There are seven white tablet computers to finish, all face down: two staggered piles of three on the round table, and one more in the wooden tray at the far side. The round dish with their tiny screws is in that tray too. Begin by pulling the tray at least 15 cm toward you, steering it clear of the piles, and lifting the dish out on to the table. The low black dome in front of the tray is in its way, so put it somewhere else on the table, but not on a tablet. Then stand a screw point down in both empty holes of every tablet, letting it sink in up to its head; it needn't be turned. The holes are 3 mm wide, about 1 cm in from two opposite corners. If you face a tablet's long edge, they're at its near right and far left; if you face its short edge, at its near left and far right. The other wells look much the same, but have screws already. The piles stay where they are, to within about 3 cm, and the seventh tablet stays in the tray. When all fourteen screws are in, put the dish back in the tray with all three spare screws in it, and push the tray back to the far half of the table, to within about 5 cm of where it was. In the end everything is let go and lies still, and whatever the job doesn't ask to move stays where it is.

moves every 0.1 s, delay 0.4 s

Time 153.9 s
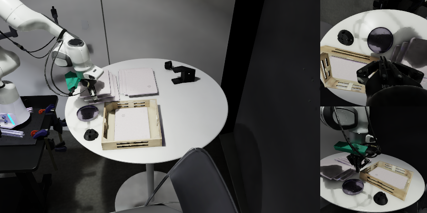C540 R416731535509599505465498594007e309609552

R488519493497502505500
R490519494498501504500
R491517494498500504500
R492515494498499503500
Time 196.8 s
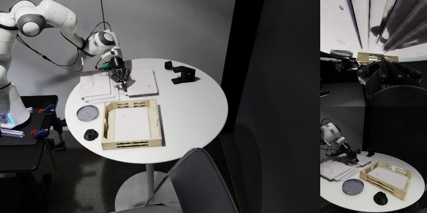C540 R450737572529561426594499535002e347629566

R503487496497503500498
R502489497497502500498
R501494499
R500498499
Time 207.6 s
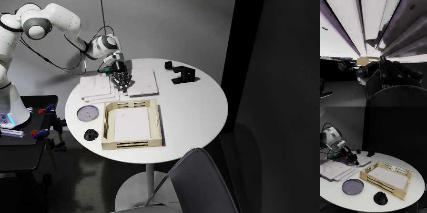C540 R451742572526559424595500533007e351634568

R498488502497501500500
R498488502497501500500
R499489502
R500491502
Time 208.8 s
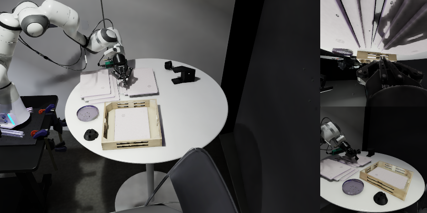C540 R452733575526558423595500533007e349632569

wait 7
R496501496502499501500
R492501491505499502500
R483500480510499503500
R476497468514498504500
R476493467513498504500
R471491464514498504500
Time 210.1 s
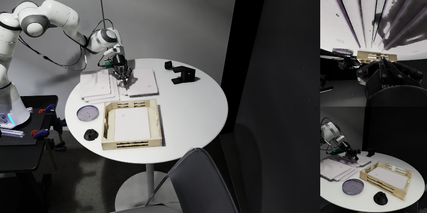C540 R451734575526559423595500532007e349631569

R467492465516498504500
R467494468515498504500
R465494465516498505500
R463494464516497505500
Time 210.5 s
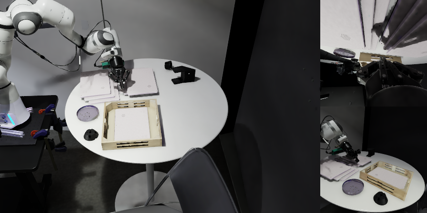C540 R447735568523568431594501533007e344626563

R466495467515497504500
R465494465515497504500
R464494464516498504500
R467495466515498504500
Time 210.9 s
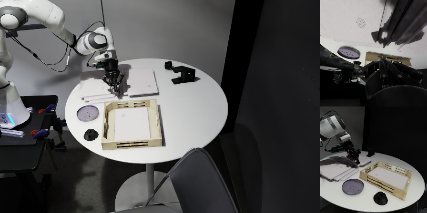C540 R439734559520579442594501534007e333618557

R467494464515498504500
R466495463515498504500
R469496467514498504500
R468496465514498504500
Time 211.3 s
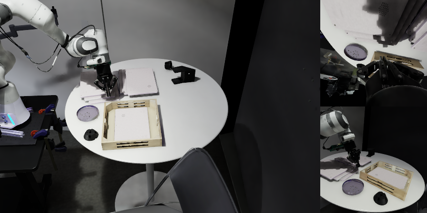C540 R431734549515589457594501535007e323613553

R468496465515498504500
R471496467514498504500
R474499469513498503500
R478502474512498503500
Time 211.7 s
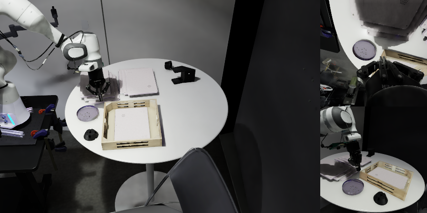C540 R422733539509595471593502536007e314610551

R480505479510499504500
R484505484508499504500
R487507488506499504500
R491508492505499503500
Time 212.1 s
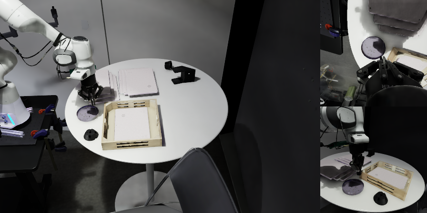C540 R414732530505599486593500538007e308609550

R493510494505500503500
R494511494504500503500
R496512494503500503500
R497513494502500503500
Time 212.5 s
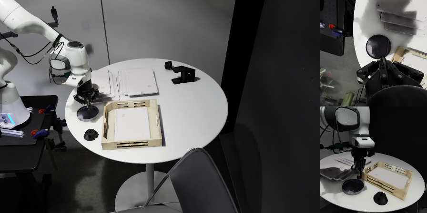C540 R410734525503600495592499539007e308609549

R498511495502500503500
R499510495
R501507495
R501505495
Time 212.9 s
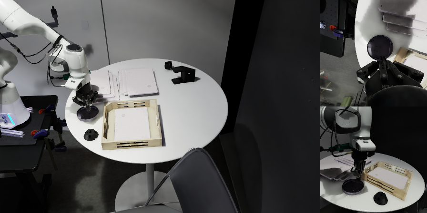C540 R409736525502600498592499540007e308609548

R502503495
R502503495
R502503494
R502503495
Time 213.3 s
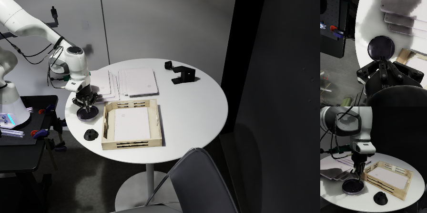C540 R408738525500600500592500540007e310609548

R502502495
R503501497
R503501498
R502500500
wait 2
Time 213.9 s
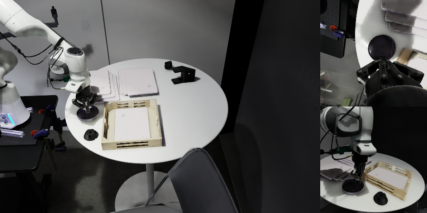C540 R408739524500600500592500540007e311609547

R499499502
R498499501
R498499501
hold
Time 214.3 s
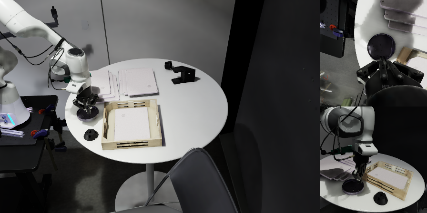C540 R409739523500600500592500540007e312610547

hold
hold
hold
hold
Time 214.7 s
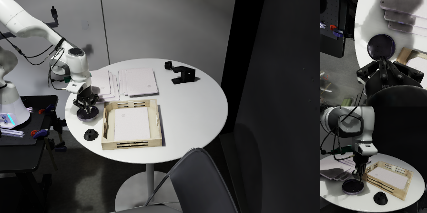C540 R408739524499600500592501540007e312610547

R499507500
R499513500499499499500
R499519500
R500520500
R501521499
R502519498
R502518498
R502515498
R502512498
R502509498
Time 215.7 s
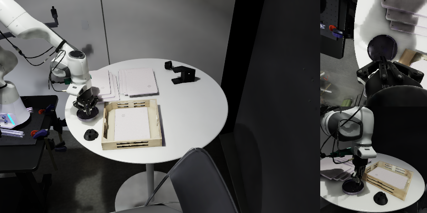C540 R408743524498600500592501540007e314610547

R502507498
R502506498
R502506498
R501506498
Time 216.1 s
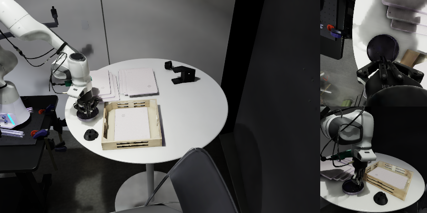C540 R408746524498600501592501540007e316611546

R500505498
R500503499
hold
R500500499
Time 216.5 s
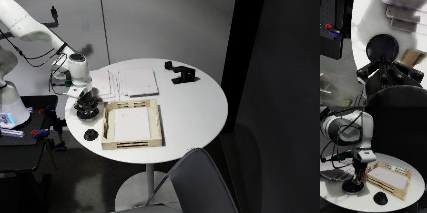C540 R408746524500600500592500540007e316611546

hold
hold
R500500500
hold
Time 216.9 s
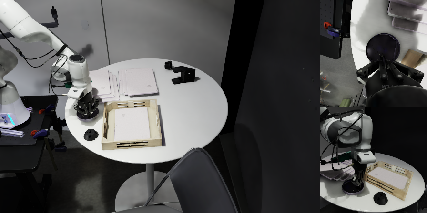C540 R408748524500600499591500541007e317611546

R500501500
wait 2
R500502500
R500502500
R500502500
R500502500
hold
R500501500
hold
R500501500
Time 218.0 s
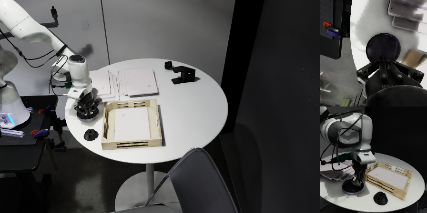C540 R408748524500600499591500541007e317611545

hold
R500501501
R500501501
R500501501
R500502501
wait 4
R500501501500499500494
R500501501501499500494
R500501500501499501495
hold
hold
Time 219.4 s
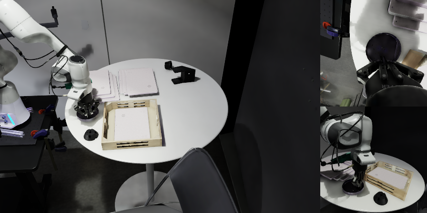C540 R408749524500600499591500541006e318611545

hold
hold
hold
hold
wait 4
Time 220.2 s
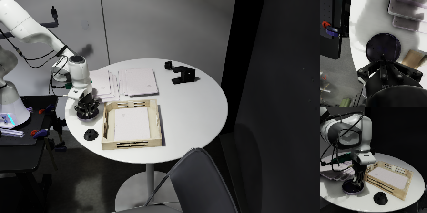C540 R408749524500600499591500541002e318611545

hold
R499500501
R499499501
R499493501500501500498
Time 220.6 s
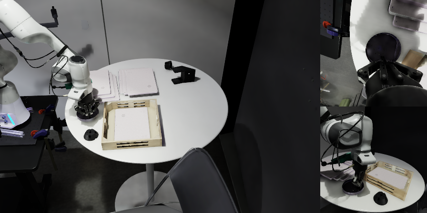C540 R408749524500600499591500542002e318611545

R499486501
R499473501498501499498
R500460501497501498498
R502449504495501497498
R502443506493501496498
R508450516489501495498
R513459526485502493498
R519474536482503492498
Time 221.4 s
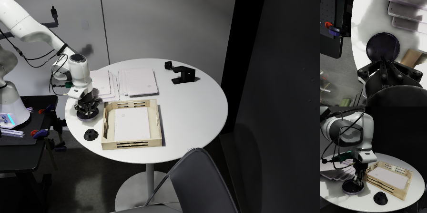C540 R409745523499600499591501542002e316611546

R523484541481503491498
R524491538483503491498
R528493537483503490498
R532495536483503489498
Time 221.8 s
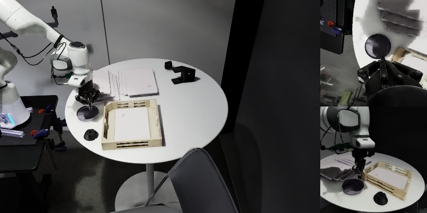C540 R412734527503599490591501542002e309609549

R533497535484503489498
R534498538484503490498
R534498538484504490498
R533496536484504491498
